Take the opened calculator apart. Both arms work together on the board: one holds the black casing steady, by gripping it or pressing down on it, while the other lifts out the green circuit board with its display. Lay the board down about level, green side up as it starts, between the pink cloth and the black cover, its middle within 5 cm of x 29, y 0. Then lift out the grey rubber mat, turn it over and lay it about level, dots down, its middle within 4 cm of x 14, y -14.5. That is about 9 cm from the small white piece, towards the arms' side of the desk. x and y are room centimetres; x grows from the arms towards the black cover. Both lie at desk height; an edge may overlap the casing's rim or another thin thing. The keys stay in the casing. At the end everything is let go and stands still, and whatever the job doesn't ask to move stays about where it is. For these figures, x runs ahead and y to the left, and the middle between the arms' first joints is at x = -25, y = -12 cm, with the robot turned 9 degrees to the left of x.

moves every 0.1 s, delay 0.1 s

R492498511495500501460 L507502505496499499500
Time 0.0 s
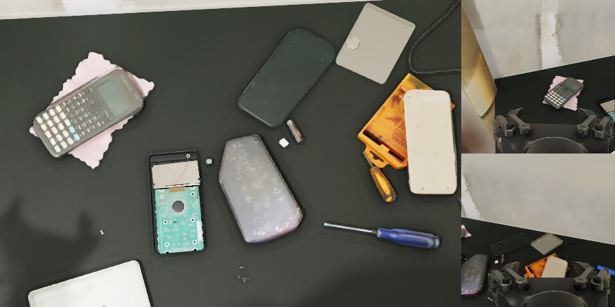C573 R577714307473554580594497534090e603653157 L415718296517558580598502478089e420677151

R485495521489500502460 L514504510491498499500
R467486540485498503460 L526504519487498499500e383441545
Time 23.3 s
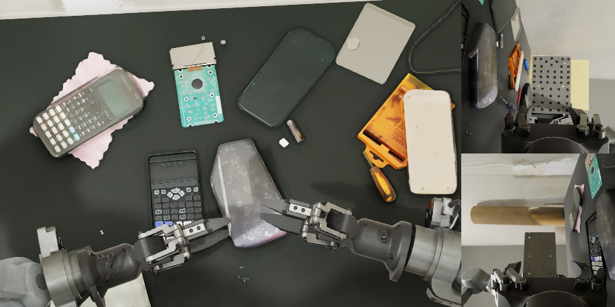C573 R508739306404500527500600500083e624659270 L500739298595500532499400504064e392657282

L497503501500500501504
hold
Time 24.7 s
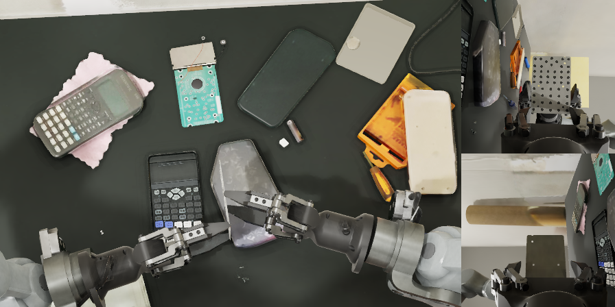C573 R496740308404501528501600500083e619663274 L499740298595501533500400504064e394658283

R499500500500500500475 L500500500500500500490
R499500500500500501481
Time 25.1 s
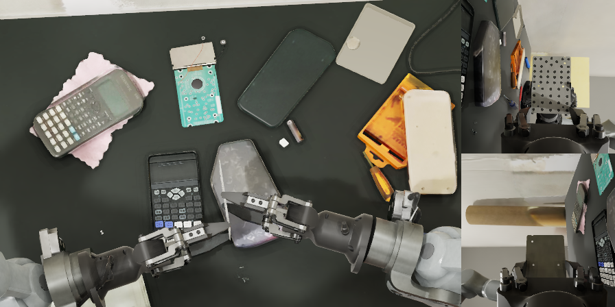C573 R496740309404500528500600500064e619663275 L499740298595502533500400504064e394658283

R499499500500500500494 L500499500500500500490
R499499500500500500504
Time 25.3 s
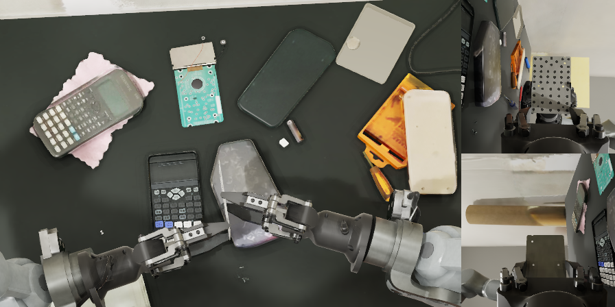C573 R496740309404501527501600500064e619663275 L499740299594501533500400504064e394658283

L501500499500500500504
hold
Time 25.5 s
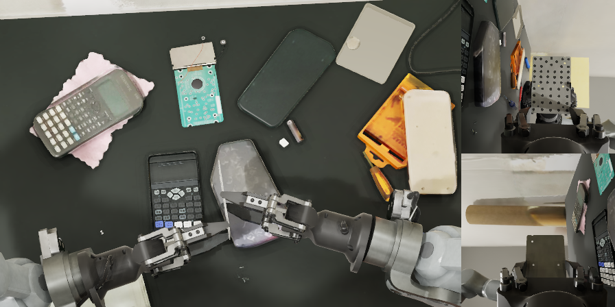C573 R496740309404501528501600500064e619663275 L499740299594501533500400504064e394658283

L500500500500500500490
R500500499 L500500500500500500514
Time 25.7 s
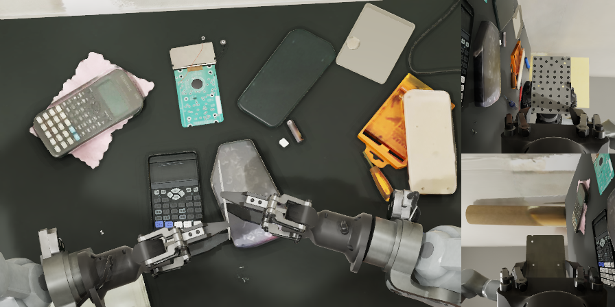C573 R496740309404501528501600500064e619663275 L499740299594501533500400504064e394658283

R500500500 L500500500500500500515
R506501499501500498500 L495500499500500500511
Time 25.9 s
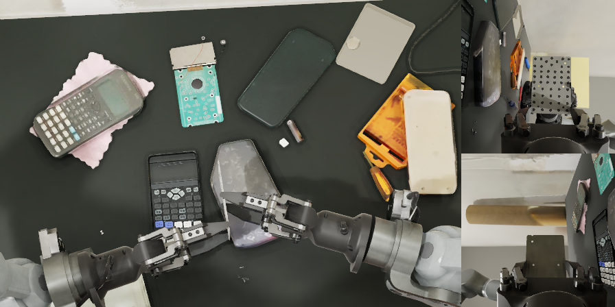C573 R495739308404500527500600500064e619663275 L499740298594501533500400504075e393658283

R511502499501500497500 L490500497
R521504500502499495500 L480501494
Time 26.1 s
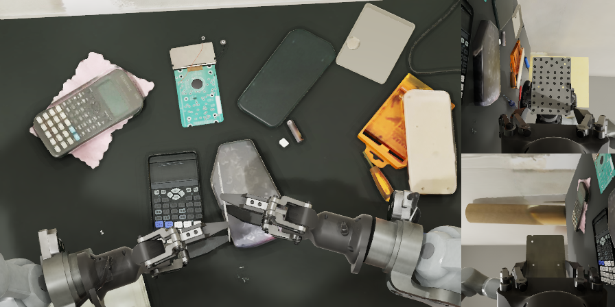C573 R497740308404502527502600501064e620662274 L498740298595501533500400504078e393657282

R527505500502499492500 L473500492
R529509507505498482500 L469501492
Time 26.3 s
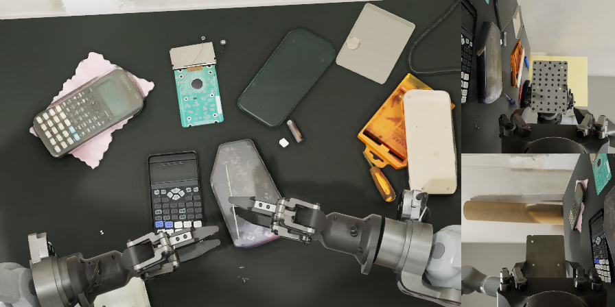C573 R501741307403506525507600502064e623658272 L493739296595501532500400504078e390656281

R527510512509496474500 L469501492
R526506520511495472500 L476501494
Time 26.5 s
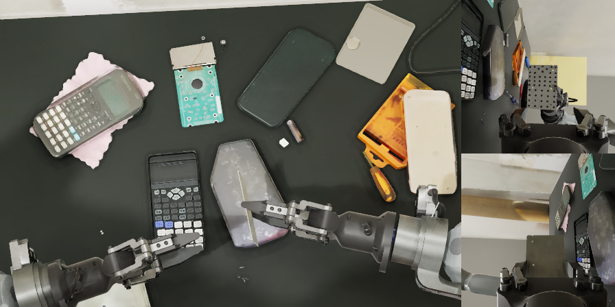C573 R506745308405524522526596509064e627651270 L487739294595501532499400504078e388655279

R525505521511495471500 L483501497e490498491
R523505521512495471500 L492501499
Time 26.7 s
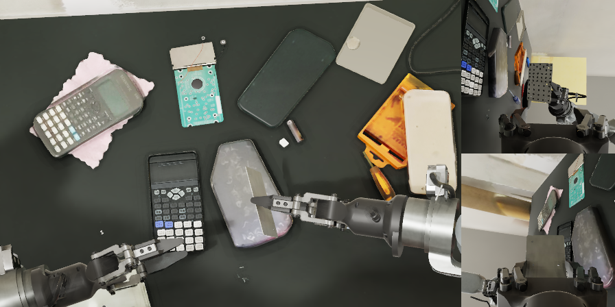C573 R511748311412543520546587517064e630644267 L484739292595501532500400504078e386655277

R521504521511495471500 L496501501
R521506519511495471500
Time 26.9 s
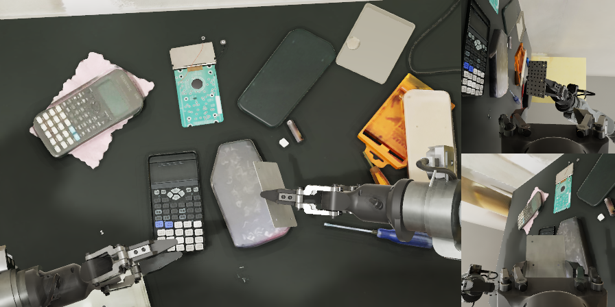C573 R516751314423560521564573525064e631639266 L483739293595501533500400504078e385654276

R519505519511494471500
R518507516510494472500
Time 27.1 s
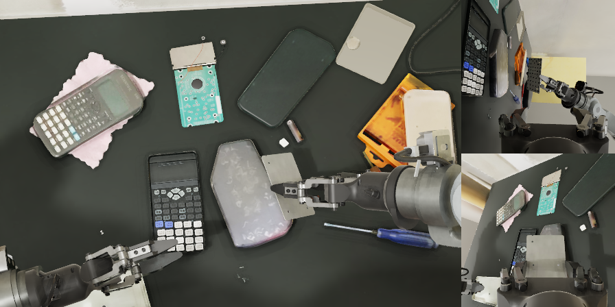C573 R522754318437574524577555533064e630636268 L483739293595501533500400504078e385655276

R514507516510493473500
R511516511508494476500
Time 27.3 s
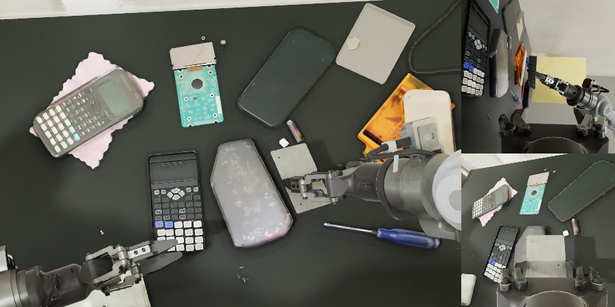C573 R526756322452584527585536539064e628635272 L483739293595501533500400504078e385655276

R507522509507494479500
R501529502504496488500
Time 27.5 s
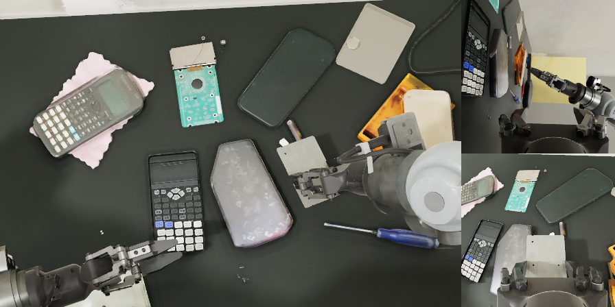C573 R529760324465588531588519544064e624635278 L483739293595501533500400504078e385654276

R495533498501498497500
R500524496
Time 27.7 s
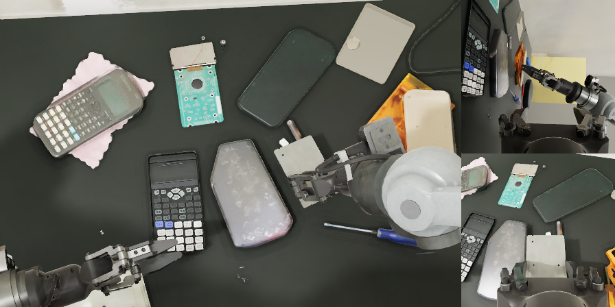C573 R527765325466589532587517546064e620637283 L483739293595501533500400504078e385654276

R501510497
hold
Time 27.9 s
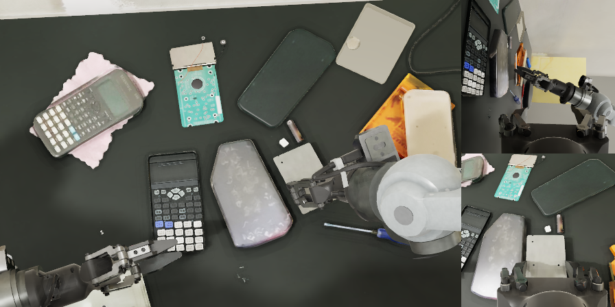C573 R527768324467589531587517546064e619639284 L483739293595501533500400504078e385654276

hold
hold
